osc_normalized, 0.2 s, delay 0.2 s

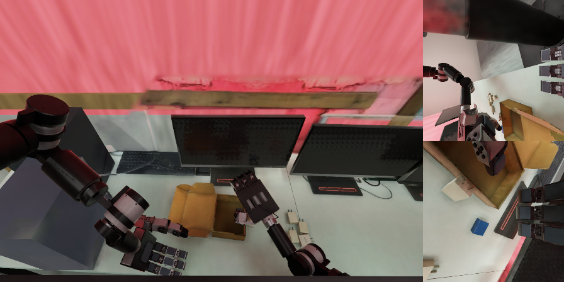R 429 -116 102, 24 -6 -97, -95 19 -25, 56, tips -113 -61 134, -119 -124 135, -93 -142 135, -70 -162 128. L 247 99 156, -12 -99 1, -54 6 -84, 114, tips -111 42 144, -161 175 129, -136 197 129, -109 215 122. Base. Camera 43 -1 883, 69 1 -73, 0 -100 0

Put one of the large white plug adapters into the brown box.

[-0.020, -0.008, -0.091, -0.003, 0.027, -0.014, 0.03, 0.000, 0.000, 0.000, 0.000, 0.000, 0.000, 0.000, 0.000, 0.000, 0.000, 0.000, 0.000, 0.000, 0.000, 0.000, 0.000, 0.000, 0.000, -1.00, 0.000, 0.000, 0.000, 0.000, 0.000, 0.000, 0.000, 0.000, 0.000, 0.000, 0.000, 0.000, 0.000, 0.000, 0.000]
